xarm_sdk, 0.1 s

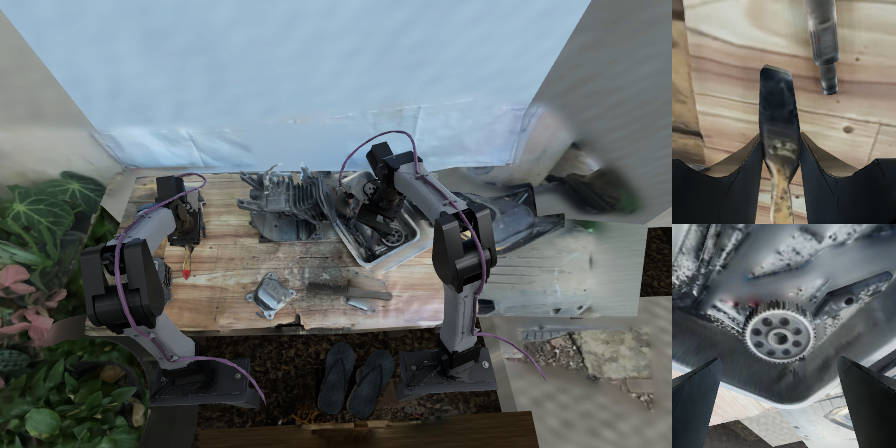R 372 -183 75, 7 13 -99, 90 -43 0, 86. L 355 378 35, 36 18 -91, 7 -98 -17, 26. Camera -122 -17 925, 50 -2 -86, -4 -100 0
right.set_servo_cartesian([372.0, -183.3, 75.2, 179.9, -8.6, 64.8])
right.set_gripper_position(838)
left.set_servo_cartesian([355.4, 377.7, 35.4, -169.6, -21.5, -0.1])
left.set_gripper_position(255)

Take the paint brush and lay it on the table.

right.set_servo_cartesian([368.5, -190.8, 64.6, 180.8, -7.1, 63.8])
right.set_gripper_position(850)
left.set_servo_cartesian([343.4, 379.6, 19.0, -169.5, -18.7, 0.0])
left.set_gripper_position(110)
